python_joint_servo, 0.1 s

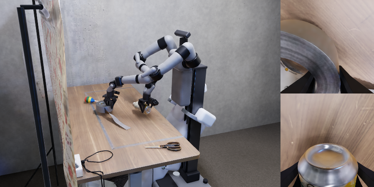R joints -58 22 -93 -119 -4 71 -46, 284 25 53, 5 0 -100, 94 35 5, 63. L joints -50 -10 -58 -50 -42 2 -74, 521 -120 57, 6 -5 -100, -70 71 -7, 33. Camera 919 1635 818, -32 -88 -34, -94 34 0
right.servo_j([-1.009, 0.387, -1.617, -2.072, -0.071, 1.235, -0.799])
right.gripper.move(0.063)
left.servo_j([-0.878, -0.172, -1.011, -0.879, -0.739, 0.038, -1.283])
left.gripper.move(0.033)

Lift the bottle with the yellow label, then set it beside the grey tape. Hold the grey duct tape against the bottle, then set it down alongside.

right.servo_j([-1.120, 0.455, -1.711, -2.074, -0.109, 1.061, -0.778])
right.gripper.move(0.023)
left.gripper.move(0.000)
